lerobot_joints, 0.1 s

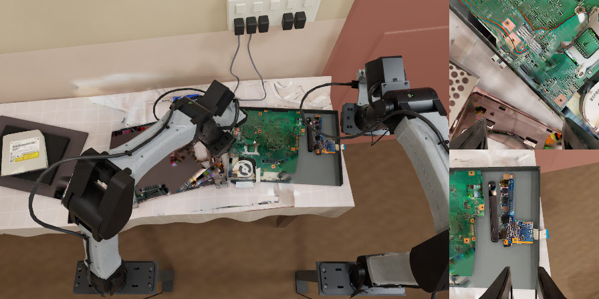R joints 5 91 81 -62 0 9, 349 -278 175, 31 2 -95, -5 -100 -4, 19. L joints -35 116 88 -47 6 11, 350 41 63, 14 -23 -96, -73 -68 6, 54. Camera 12 7 889, 36 3 -93, 0 -100 -3
{"right_j1.pos": 5.3, "right_j2.pos": 90.7, "right_j3.pos": 80.9, "right_j4.pos": -62.0, "right_j5.pos": 0.3, "right_j6.pos": 8.5, "right_grip.pos": 20, "left_j1.pos": -35.2, "left_j2.pos": 116.1, "left_j3.pos": 88.0, "left_j4.pos": -47.4, "left_j5.pos": 6.2, "left_j6.pos": 10.7, "left_grip.pos": 55}

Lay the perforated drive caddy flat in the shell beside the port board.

{"right_j1.pos": 2.9, "right_j2.pos": 85.0, "right_j3.pos": 82.4, "right_j4.pos": -67.0, "right_j5.pos": 0.6, "right_j6.pos": 4.5, "right_grip.pos": 19, "left_j1.pos": -31.8, "left_j2.pos": 114.1, "left_j3.pos": 88.2, "left_j4.pos": -45.6, "left_j5.pos": 11.8, "left_j6.pos": 21.7, "left_grip.pos": 54}
